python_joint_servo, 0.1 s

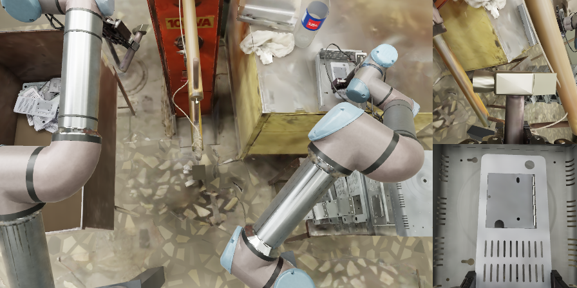R joints 44 -35 71 -131 -89 146, 655 -720 42, 8 -5 -99, -20 -98 4, 78. L joints 81 -36 26 -60 -134 -143, 742 82 376, -36 -63 -69, -45 -52 72, 22. Camera 179 -32 1147, 28 -10 -95, -17 -98 5
right.servo_j([0.772, -0.614, 1.231, -2.294, -1.549, 2.553])
right.gripper.move(0.078)
left.servo_j([1.411, -0.623, 0.446, -1.045, -2.331, -2.498])
left.gripper.move(0.022)

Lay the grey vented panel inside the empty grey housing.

right.servo_j([0.772, -0.612, 1.234, -2.302, -1.548, 2.555])
right.gripper.move(0.038)
left.gripper.move(0.000)
